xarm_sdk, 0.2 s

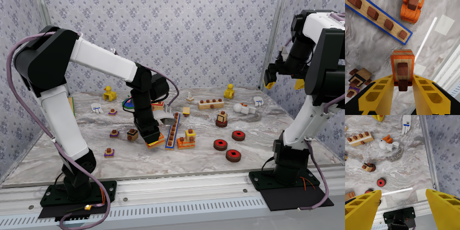R 233 -381 219, 37 -8 -93, -22 -98 0, 87. L 165 105 63, 2 -11 -99, -94 -35 2, 31. Camera -441 78 510, 86 -8 -50, -9 -100 0
right.set_servo_cartesian([233.2, -380.8, 219.5, -179.8, -22.2, -12.8])
right.set_gripper_position(793)
left.set_servo_cartesian([165.3, 105.4, 63.4, 179.0, -6.4, -69.1])
left.set_gripper_position(284)

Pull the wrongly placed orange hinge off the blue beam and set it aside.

right.set_servo_cartesian([237.2, -383.4, 216.6, -179.7, -22.2, -13.3])
right.set_gripper_position(803)
left.set_servo_cartesian([155.2, 127.9, 38.8, 179.9, 0.5, -70.6])
left.set_gripper_position(0)
